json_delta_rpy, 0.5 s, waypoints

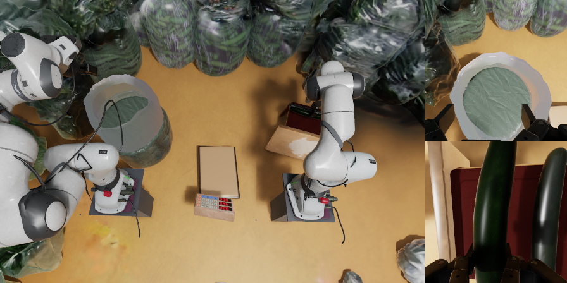R 560 -669 328, -19 5 -98, 94 -27 -19, 39. L 354 532 907, 50 -1 -87, 1 -100 2, 88. Camera -299 -1 1665, 43 0 -90, 3 -100 2

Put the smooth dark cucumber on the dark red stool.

{"right": {"position": {"x": -1.0, "y": 0.9, "z": -39.3}, "grip": 0.00}}
